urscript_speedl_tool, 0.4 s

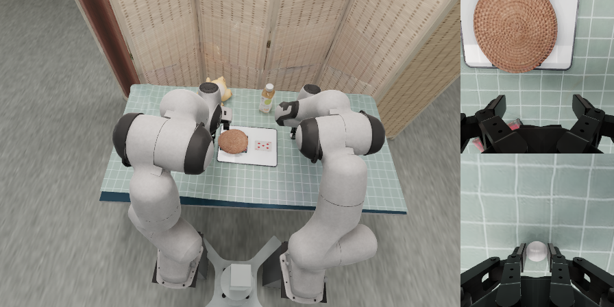R 343 1107 740, 0 100 1, -4 1 -100, 27. L -63 1028 663, 0 100 0, -4 0 -100, 85. Camera 1139, 2 87 49, 100 -2 0

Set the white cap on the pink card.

speedl(in_tool([0.001, 0.002, -0.076, 0.00, 0.00, 0.00]), a=5) # right
rq_move(239) # right
speedl(in_tool([0.000, 0.000, 0.000, 0.00, 0.00, 0.00]), a=5) # left
rq_move(1) # left
